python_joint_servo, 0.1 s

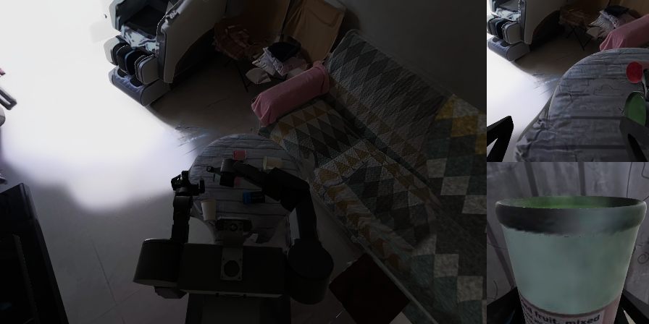R joints -58 3 79 -65 -44 19 77, 479 64 90, 19 3 -98, 97 -16 18, 69. L joints -3 -6 2 113 5 0 -43, 437 238 168, 92 1 -39, 0 -100 -2, 99. Camera -105 -36 1234, 51 3 -86, 4 -100 0
right.servo_j([-1.014, 0.051, 1.374, -1.135, -0.766, 0.330, 1.343])
right.gripper.move(0.069)
left.servo_j([-0.045, -0.107, 0.040, 1.973, 0.087, 0.004, -0.755])
left.gripper.move(0.099)

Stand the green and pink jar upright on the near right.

right.servo_j([-1.000, 0.186, 1.361, -1.323, -0.740, 0.288, 1.233])
right.gripper.move(0.066)
